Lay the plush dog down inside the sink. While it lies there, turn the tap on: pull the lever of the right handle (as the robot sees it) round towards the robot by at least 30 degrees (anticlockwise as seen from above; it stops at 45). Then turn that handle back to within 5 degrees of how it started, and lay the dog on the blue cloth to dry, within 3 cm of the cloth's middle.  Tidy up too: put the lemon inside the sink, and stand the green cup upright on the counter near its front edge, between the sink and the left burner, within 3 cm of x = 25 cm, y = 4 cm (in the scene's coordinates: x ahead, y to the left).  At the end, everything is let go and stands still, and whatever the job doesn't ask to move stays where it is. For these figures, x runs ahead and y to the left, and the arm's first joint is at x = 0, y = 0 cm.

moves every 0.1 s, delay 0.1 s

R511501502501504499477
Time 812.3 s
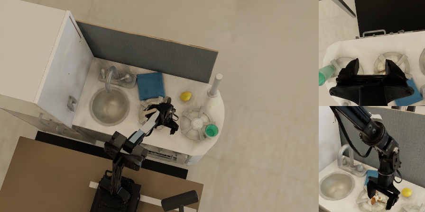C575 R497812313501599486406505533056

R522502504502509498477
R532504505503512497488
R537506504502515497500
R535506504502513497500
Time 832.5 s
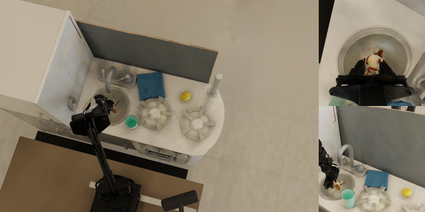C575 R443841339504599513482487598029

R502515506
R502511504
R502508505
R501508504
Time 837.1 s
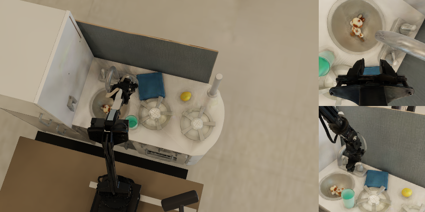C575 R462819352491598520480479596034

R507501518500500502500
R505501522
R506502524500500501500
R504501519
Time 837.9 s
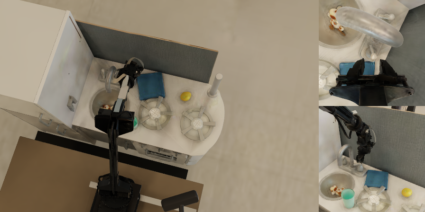C575 R465820366488597521479477595034

R500505505
R500505504
R498505504
R499506505
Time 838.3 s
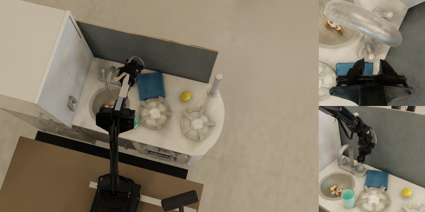C575 R465822368488597521479477595034

R498504503
R498502501
hold
hold
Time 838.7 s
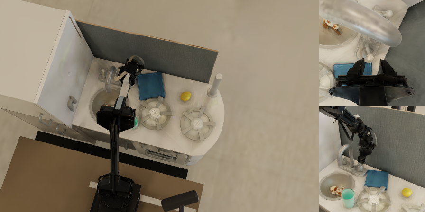C575 R465824369488597521479477595034

hold
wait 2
R499506500
R498511502
R497514502
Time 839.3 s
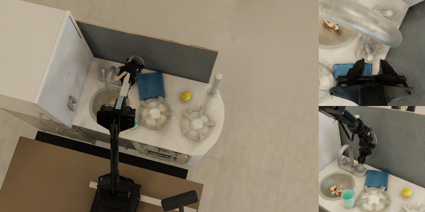C575 R465825369488597520479478595034

R497512502
R497510502
R496506503
R496506502
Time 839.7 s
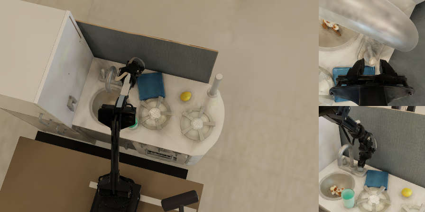C575 R465830369488598518479480596034

R497506503
R496507502
R496507502
R496505501
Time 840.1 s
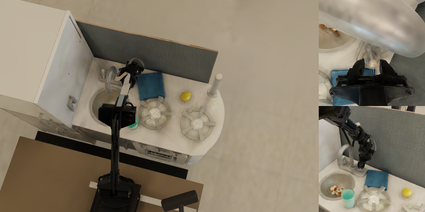C575 R464832369488598518479480596034

R496502502501500501474
R498500502501500501474
R498500502501499500487
R499500501500500500487
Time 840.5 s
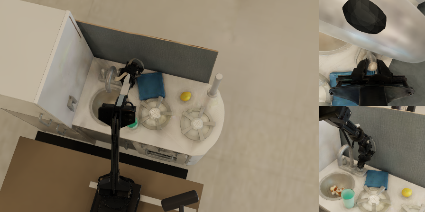C575 R464833369487597518480480596021

R498499501500500500487
R498500501
R498499502501492500490
R498500501501484500490
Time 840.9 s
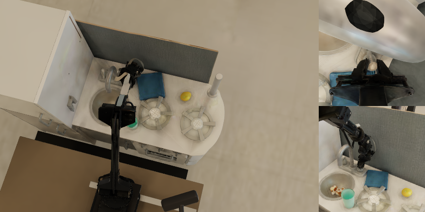C575 R464833369487598518479480596021

R499500502501482500490
R498499502501482500490
R498500501501482500490
R499500501501482500490
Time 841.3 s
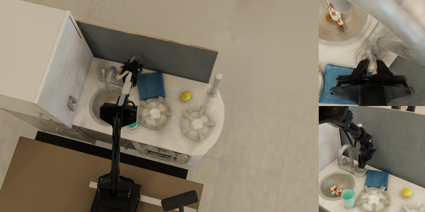C575 R463833370483598514456480587021

R499499502501482501490
R499500501501481501490
R499500502501482501490
R499500501501483500490
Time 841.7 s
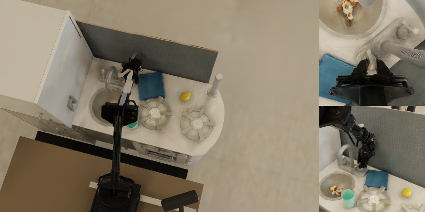C575 R462833370480598509434480572021

R498500501501490500490
R499500501501497500490
R499500502
hold
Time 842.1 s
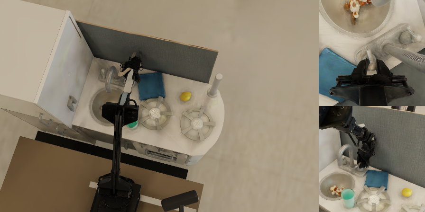C575 R462833370479598506426480565021

R499500501501506501490
R499499501501514501490
R498499501501518500490
R499499501501518500490
R499500501501518500490
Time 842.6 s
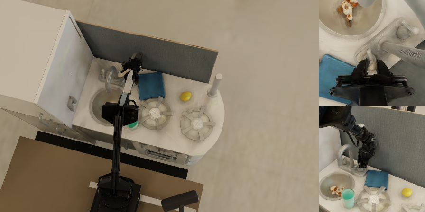C575 R462833370480598509439480577021

R499499501502518500490
R499498502502518500490
R498500502502518500490
R498499502502517500490
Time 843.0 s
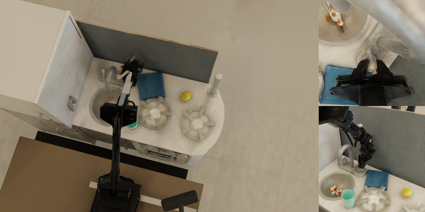C575 R463833369483598514463481591021

R498499502502517500490
R499499503502510499514
R498499502502501499512
R498499502502499499508
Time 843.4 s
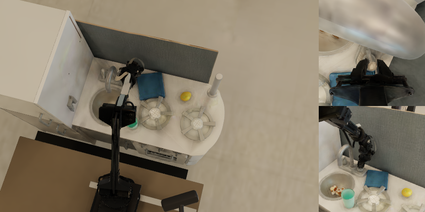C575 R464833370486597518482480596027

hold
R498499500
hold
R498500500
hold
R498499500
R498499500
R498499501
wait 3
R498498500
hold
hold
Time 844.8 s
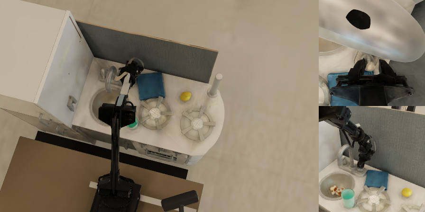C575 R464833370486597519481479596031

hold
R503491497
R506482496
R509470494501501499500
R511462491501502498500
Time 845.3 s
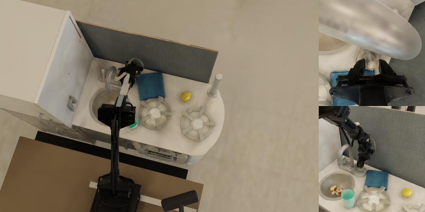C575 R464830369487597519481478596031

R506473479499503497520
R502486469499504497520
R498493466499504497511
R495495468499503497500
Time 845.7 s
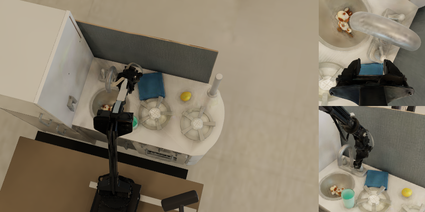C575 R465822358491598517483482597050

R492496467500502497500
R491497468500502497500
R486499471500502497500
R481501473500502497500
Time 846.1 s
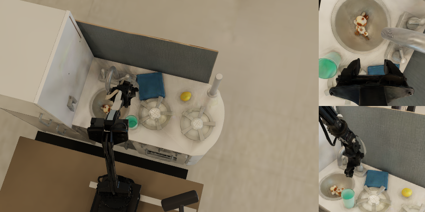C575 R463822345496599516487484598051

R478503474499501497500
R473506480499500497500
R469509486499501497500
R468509488499500497500
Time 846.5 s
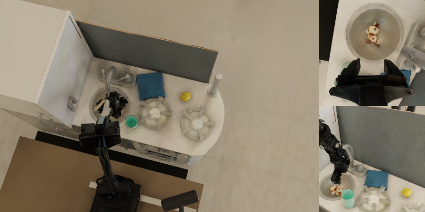C575 R454824336502599515492485599051

R474515493
R483520496499499498500
R489520499
R490515501
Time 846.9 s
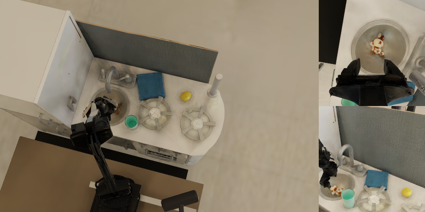C575 R446830333505599513492487599051

R492510503
R496508504
R499508506
R501507506
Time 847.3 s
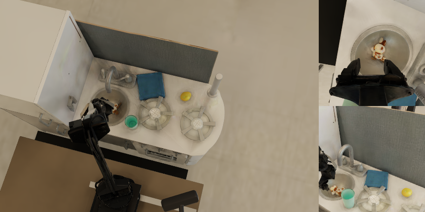C575 R444834333505599513492487599051

R502508505
R503508505
R503508505
R502505505
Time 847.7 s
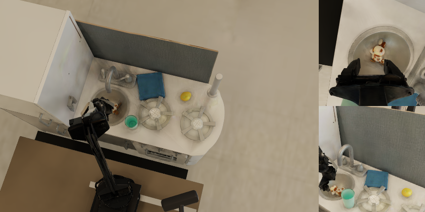C575 R443837334505599513491487599051

R502502505
R502501503
R502501503
R502501503
R503500503
R503500503
R502500503
R502500503
R502500503
R502500503
R502500503
R502500503
R502501503
R503508506
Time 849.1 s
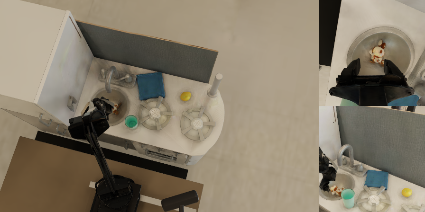C575 R443837335505599513491487599051

R504516509
R505522511
R505522511
R505517508
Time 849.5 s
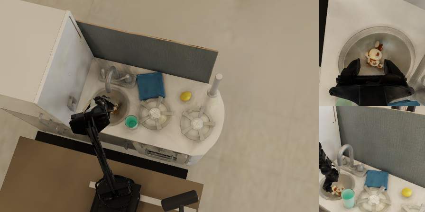C575 R443843338505599514491487599051

R504514506
R503513505
R502512504
R503508503
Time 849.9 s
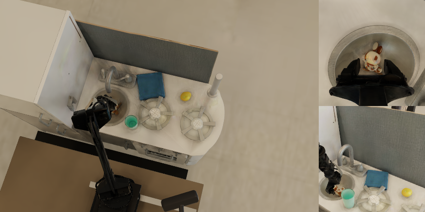C575 R444849340505599513491487599051

R503507502
R503507503
R502508502
R502508502
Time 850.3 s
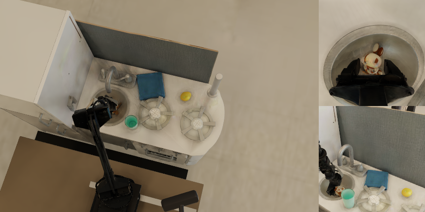C575 R444852340505599513490487599051

R502507503
R502504503500501499460
R502501502500501499460
R502500501500500500463
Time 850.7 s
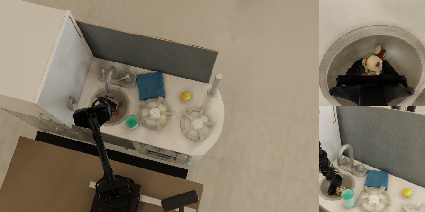C575 R444854341506599514490487599032

R502500502500500500473
R502501500499501500473
R501500501500501500473
R502500502
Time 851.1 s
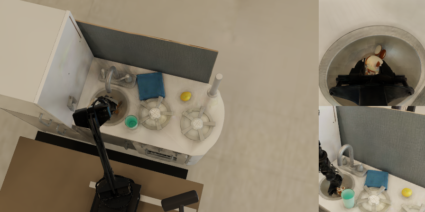C575 R444854341506599514489487599028

R502500501
hold
R502500501
hold
hold
R502500501
R502500501
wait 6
R499490498
R497480496
R495467490
R493457484
R496451481
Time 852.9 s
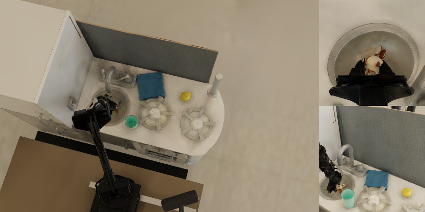C575 R445846340506599514491486599028

R498448479
R511460490
R524475501
R529483505
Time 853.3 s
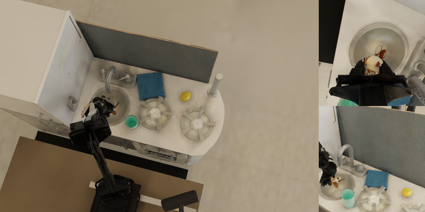C575 R446829335505599515488485598028

R535488508
R534491514
R534493516
R532494521
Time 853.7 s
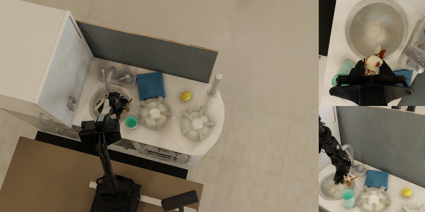C575 R459826338506599514488487598028

R530496522
R529499523
R528500524
R527501525
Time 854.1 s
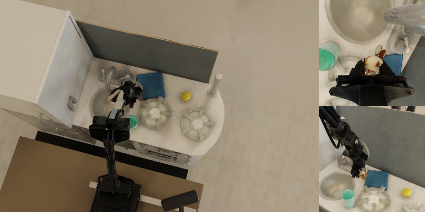C575 R471824348506599515489485598028

R527501525
R524508523
R520514520
R515514515
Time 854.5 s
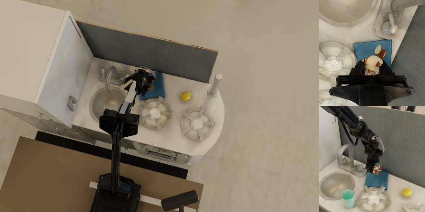C575 R482825358507598516490485598027

R507516508
R501517503
R499516501
R498511501
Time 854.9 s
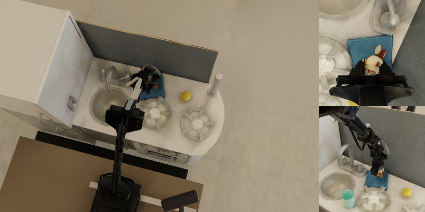C575 R485831361507599513491487599027

R499508502
R499507503
R499507502
R498508501
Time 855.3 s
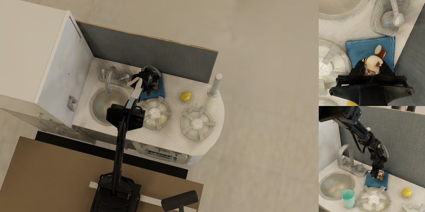C575 R485835361506599513491488599027

R498507502
R499506502
R498503502500500500527
R498501502501500500527
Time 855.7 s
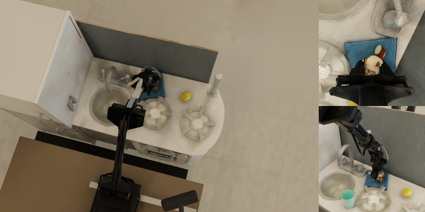C575 R485837361506599512491488599030

R498500501501499500521
hold
hold
R498501500
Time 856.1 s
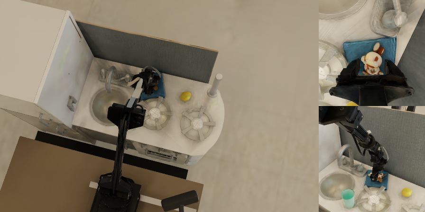C575 R485837362506599513491488599053

hold
R498500500
hold
R498501499
R498500500
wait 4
R499490498
R498481497
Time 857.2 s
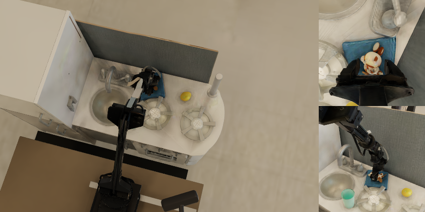C575 R485837362506599513491487599053

R507471494499499501500
R515464493498499500500
R527474491497500500500
R537486490497500500500
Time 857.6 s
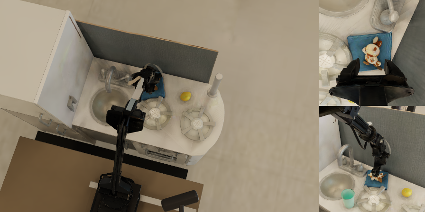C575 R488828360506599512489488599053

R537492490497501500500
R538494492498501500500
R537498491497500500500
R535499492497500500500
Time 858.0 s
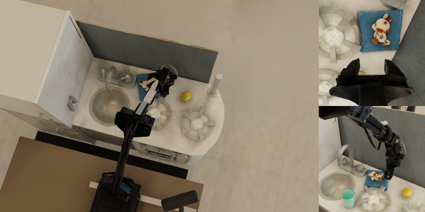C575 R501824356506599508487492599053

R534503491496500500500
R529504491496501500500
R524503493
R520502494498500500500
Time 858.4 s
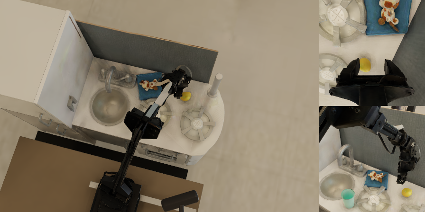C575 R513825354505600505488496599053

R516502495
R513503496498499500500
R510505496
R509504496
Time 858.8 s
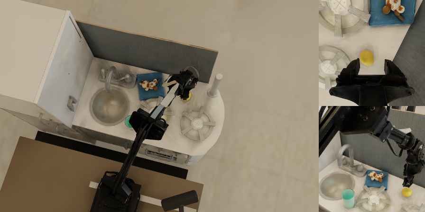C575 R518826353505600504487497599053

R508504496
R509504496498500499500
R509504496
R506503496
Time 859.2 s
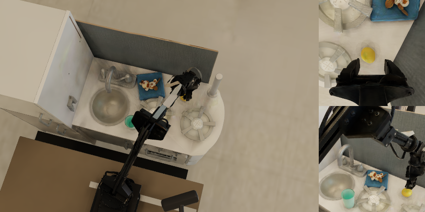C575 R521827352505600503487498599053

R504501497
R502501498
R502500498
R502500498
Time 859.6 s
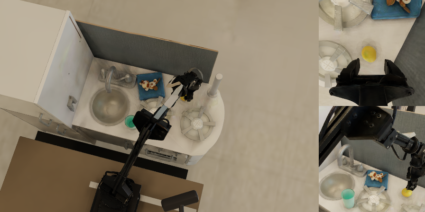C575 R522828352505600503487498599053

R501501498
R502500499
R502501498
R502500498
R501500498
R502500498
R502500498
R501500498
R501500498
R502500497
R502500498
R502500498
R501511497
R501520497498499500500
R500515497
